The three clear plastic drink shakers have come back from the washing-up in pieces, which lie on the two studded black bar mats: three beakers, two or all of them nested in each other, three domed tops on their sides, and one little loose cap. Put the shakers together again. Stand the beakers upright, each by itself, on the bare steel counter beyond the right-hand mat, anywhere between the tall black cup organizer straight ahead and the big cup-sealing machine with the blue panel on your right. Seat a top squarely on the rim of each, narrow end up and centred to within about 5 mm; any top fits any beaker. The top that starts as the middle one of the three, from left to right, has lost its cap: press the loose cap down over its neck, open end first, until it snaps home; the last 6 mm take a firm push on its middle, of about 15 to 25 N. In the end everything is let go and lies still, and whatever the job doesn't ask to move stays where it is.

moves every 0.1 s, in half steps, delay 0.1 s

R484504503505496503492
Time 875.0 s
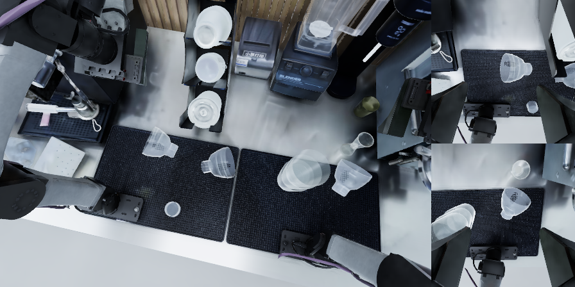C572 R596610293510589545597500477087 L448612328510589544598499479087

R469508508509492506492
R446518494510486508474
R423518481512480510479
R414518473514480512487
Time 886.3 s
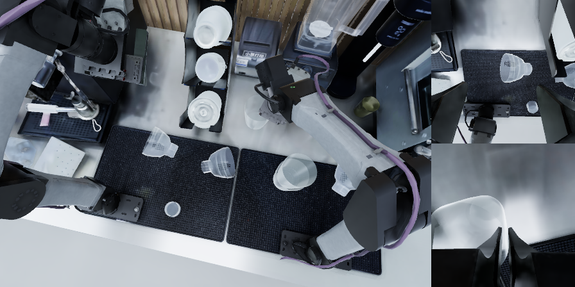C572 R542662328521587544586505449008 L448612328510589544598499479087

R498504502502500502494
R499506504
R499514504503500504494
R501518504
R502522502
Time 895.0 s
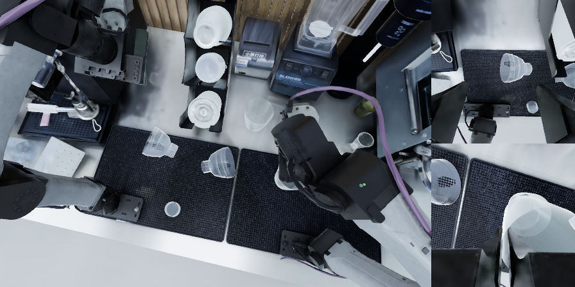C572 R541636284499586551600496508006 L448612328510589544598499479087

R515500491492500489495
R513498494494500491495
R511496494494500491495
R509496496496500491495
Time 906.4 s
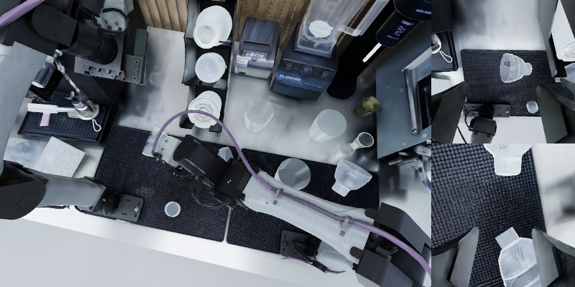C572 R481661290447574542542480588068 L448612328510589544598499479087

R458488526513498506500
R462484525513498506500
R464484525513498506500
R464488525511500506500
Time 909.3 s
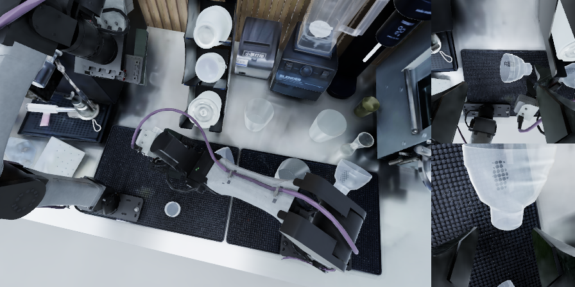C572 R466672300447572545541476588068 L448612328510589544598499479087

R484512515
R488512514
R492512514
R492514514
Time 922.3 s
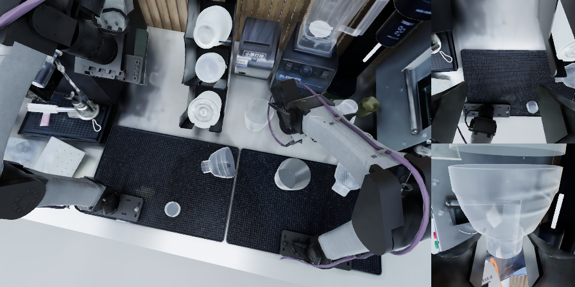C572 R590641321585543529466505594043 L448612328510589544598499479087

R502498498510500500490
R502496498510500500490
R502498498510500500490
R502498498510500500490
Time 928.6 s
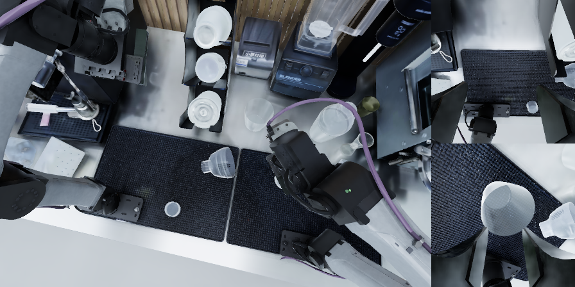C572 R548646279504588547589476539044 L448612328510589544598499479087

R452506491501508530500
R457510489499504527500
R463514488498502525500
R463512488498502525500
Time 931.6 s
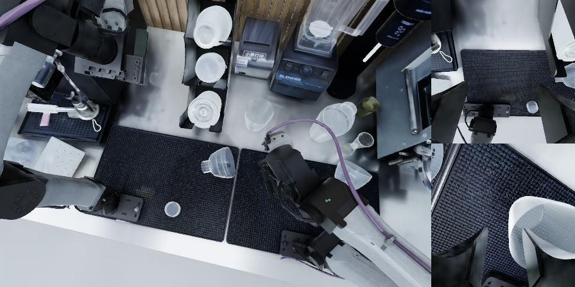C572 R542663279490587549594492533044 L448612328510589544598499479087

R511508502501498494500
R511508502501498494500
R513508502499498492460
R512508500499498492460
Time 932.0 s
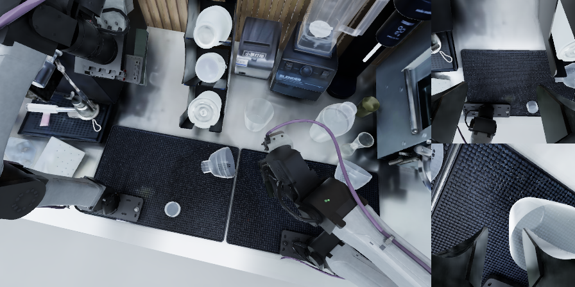C572 R541663279490586550594492533034 L448612328510589544598499479087

R512508500499498494476
R503508495498498498495
R503508495498498498495
R503508495498498498495
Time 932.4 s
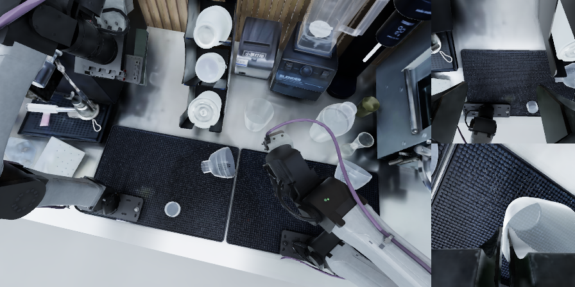C572 R542663280492586550594489533006 L448612328510589544598499479087

R505486493
R507466493495500497495
R505442495
R502418498500500500495
R498430500
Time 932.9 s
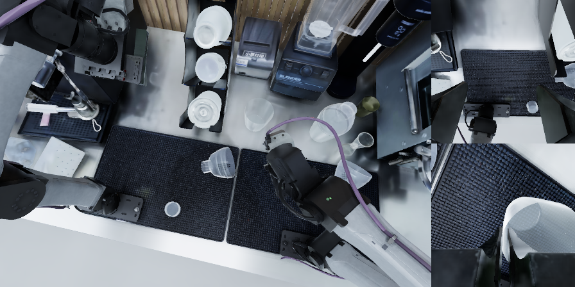C572 R543660279493587549594489534006 L448612328510589544598499479087

R500454498
R505474493
R503476495
R500474500
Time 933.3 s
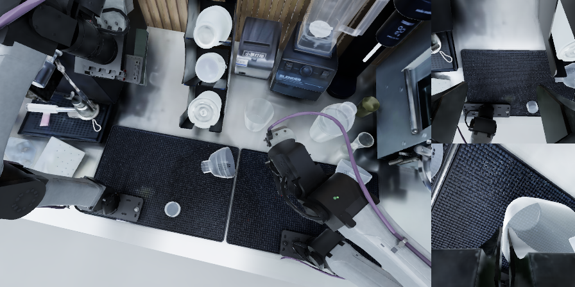C572 R543656279493587548593489534006 L448612328510589544598499479087

R498472502
R496474503
R496480503
R498490500
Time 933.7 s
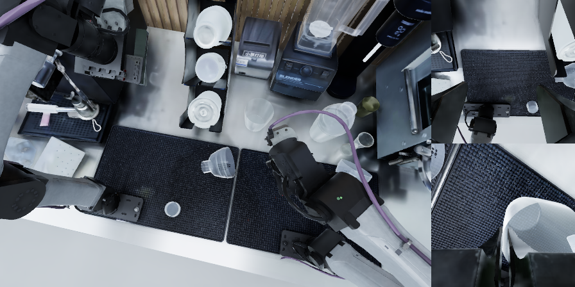C572 R543654279493587549594489534006 L448612328510589544598499479087

hold
hold
hold
hold
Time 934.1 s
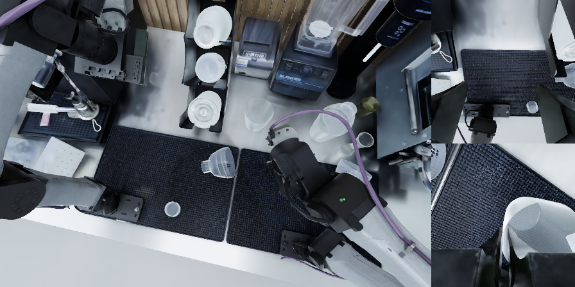C572 R543653279493587549594489534006 L448612328510589544598499479087

R491492520502488500495
R486488537502474500495
R489490565502470500495
R495500584500470500495
R495504596502472502495
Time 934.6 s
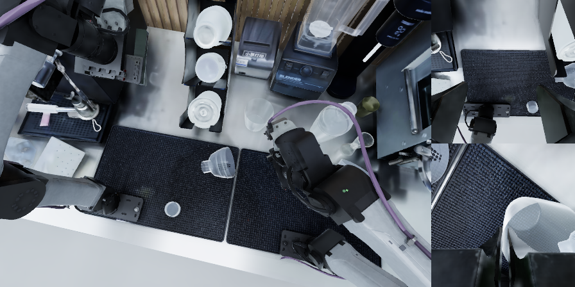C572 R543651284489587548591489541006 L448612328510589544598499479087

R496502600505470505495
R496502602508468509495
R501502604508466509495
R496502578508472509495
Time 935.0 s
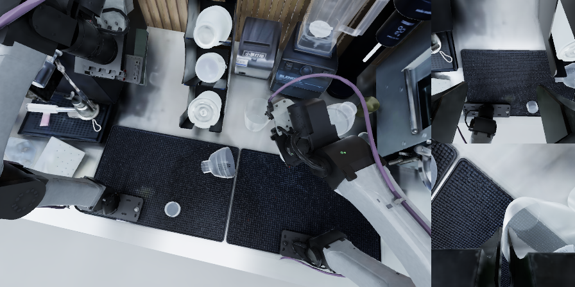C572 R546652298485588545586490549006 L448612328510589544598499479087

R498508576505476507495
R503514573505480507495
R508518580505486507495
R509520572505488505495
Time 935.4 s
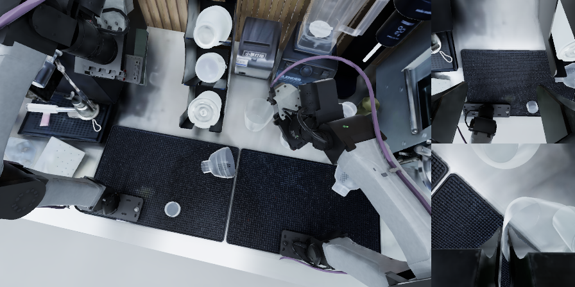C572 R548653308479587544582491556006 L448612328510589544598499479087

R501514553505490505495
R496516543505488505495
R495520538505490505495
R497524537503490506495
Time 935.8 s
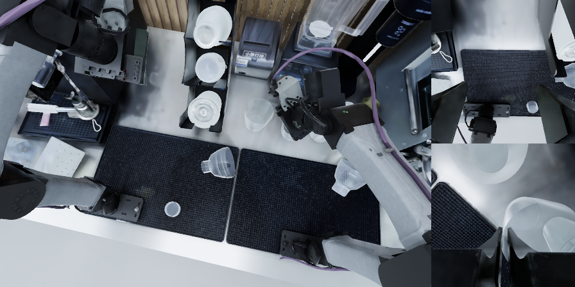C572 R550654314477587544580492559006 L448612328510589544598499479087

R498524535503492506495
R498522533503492506495
R496520531505494505495
R496520531505494505495
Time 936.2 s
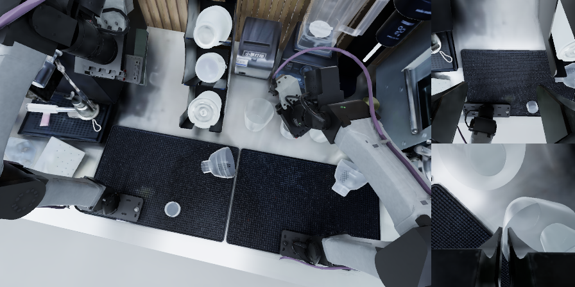C572 R551657317475587542579493561006 L448612328510589544598499479087

R496520531505494505495
R497518527503494506495
R496514523503496506495
R496510521503496506495
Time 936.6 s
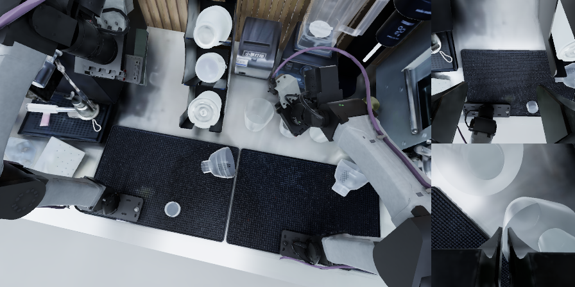C572 R551659319474587542578493562006 L448612328510589544598499479087

R495508519503498504495
R495510517
R495512517
R496510513
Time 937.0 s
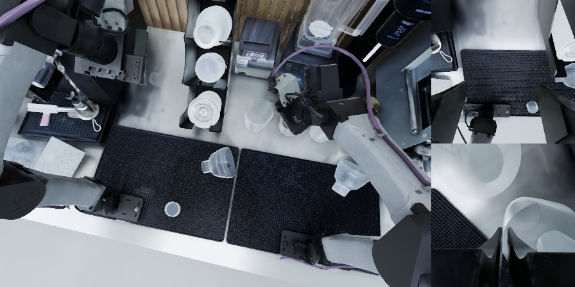C572 R551659320473586542577493563006 L448612328510589544598499479087

R497506509
R499500504
hold
hold
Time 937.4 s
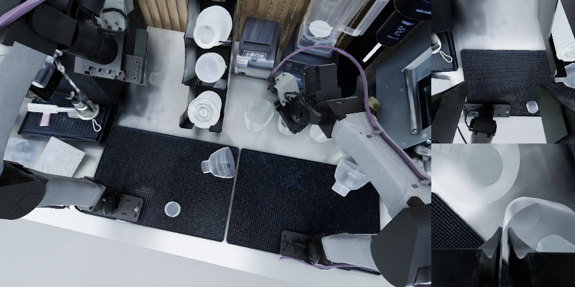C572 R550660321472586543577494563006 L448612328510589544598499479087

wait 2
R500504500502500500495
R501506504
R500516502
R500526498
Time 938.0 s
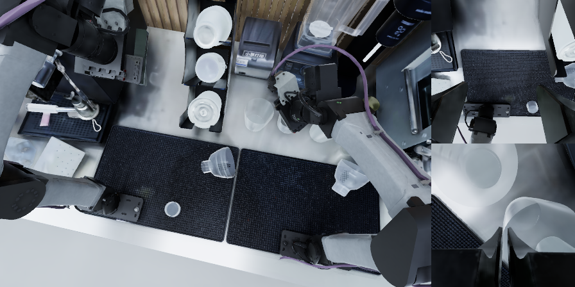C572 R550660322472585544577493563006 L448612328510589544598499479087

R501534492
R503542483494500499495
R503538481492500499495
R503530483494500499495
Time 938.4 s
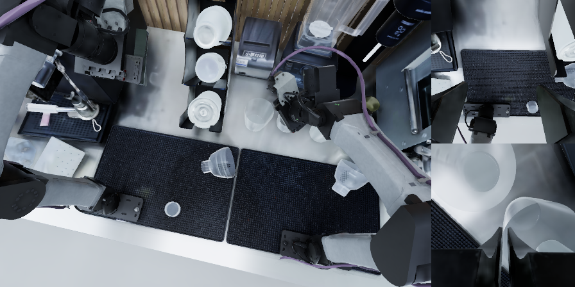C572 R550661323472584546577492563006 L448612328510589544598499479087

R502524487496500499530
R503522485494500499530
R503522483494500499523
R503522481492500499500
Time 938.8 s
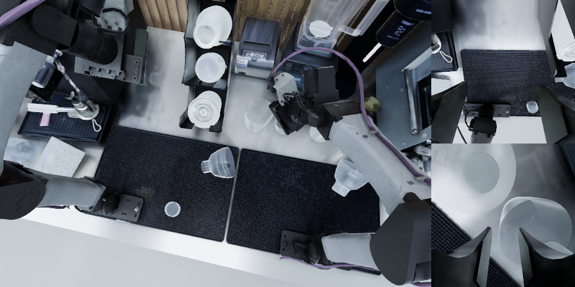C572 R550662323471584546577492563034 L448612328510589544598499479087

R503520483494500499500
R502514487
R501508492
R503496483491500497500
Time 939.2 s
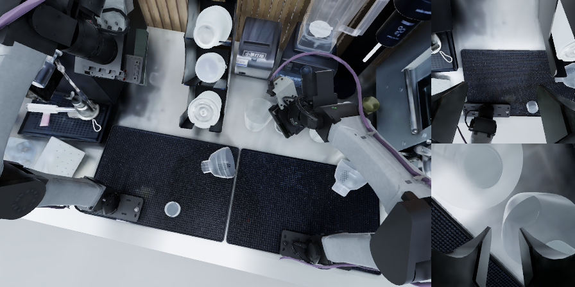C572 R550665321472585544577493563035 L448612328510589544598499479087

R503488473485500497500
R508456474489508496500
R512420486495514495500
R516404489503528491508
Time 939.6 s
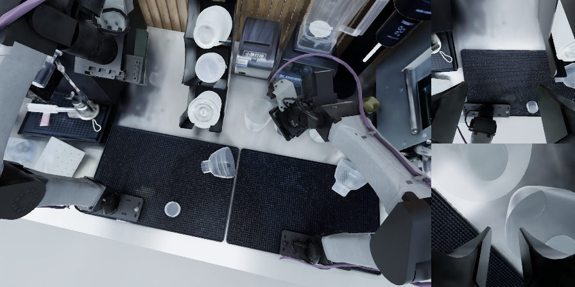C572 R550664319472588539577496564035 L448612328510589544598499479087

R523398482508542488508
R528416462509554484510
R526436451509558484505
R523456445509560484507
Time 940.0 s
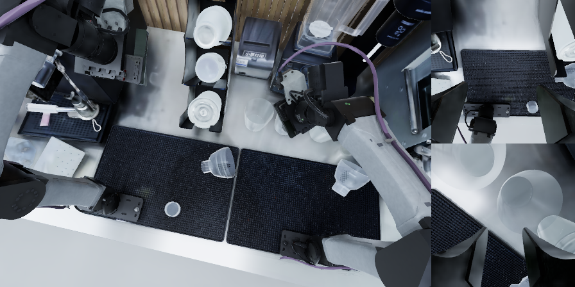C572 R553652317484587547587490548047 L448612328510589544598499479087

R529476436507564484505
R534492429507566484507
R534496431510566486500
R538496432516566487506
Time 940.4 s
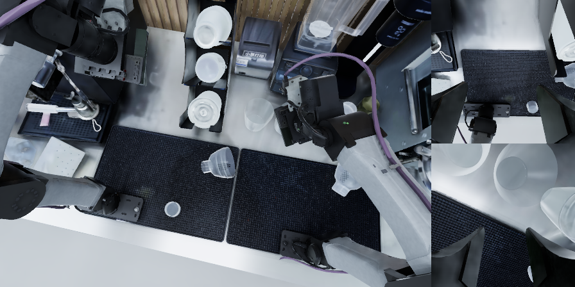C572 R554651309500586551595484528054 L448612328510589544598499479087

R541496434518566487500
R544500431520564486506
R546502431522564486500
R554506427524564486506
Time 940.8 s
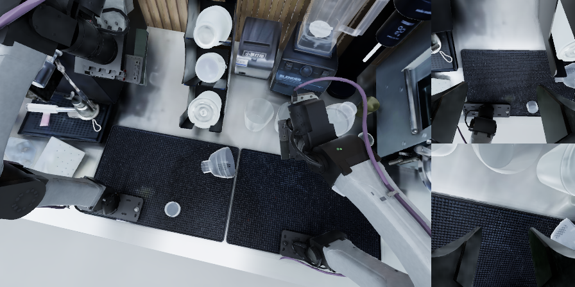C572 R557654299517583553598479502061 L448612328510589544598499479087

R559506424526564485500
R568506425528562485506
R574508424530560484500
R561500444524546486500
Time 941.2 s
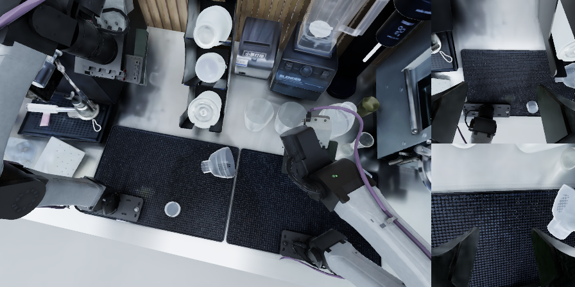C572 R563658288534578553594476475067 L448612328510589544598499479087

R563498446523542484500
R567500443525540483500
R563500444521536484500
R565502443519532482500
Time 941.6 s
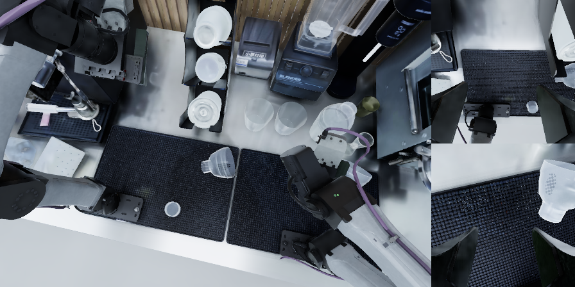C572 R570662279545573552587477457069 L448612328510589544598499479087

R562500452517528483500
R560504450515524483500
R552498460513518483500
R549496469511516484500
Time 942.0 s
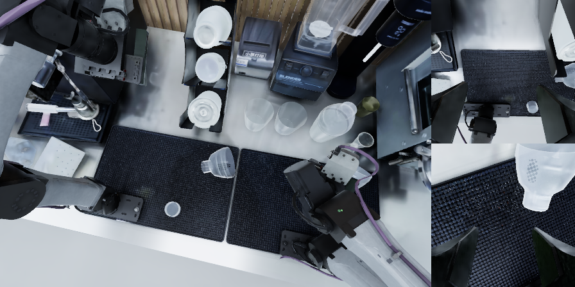C572 R576665273552569550581478446069 L448612328510589544598499479087

R546494473511514484500
R544494476509514484500
R541492478509512484500
R541492478507512484500
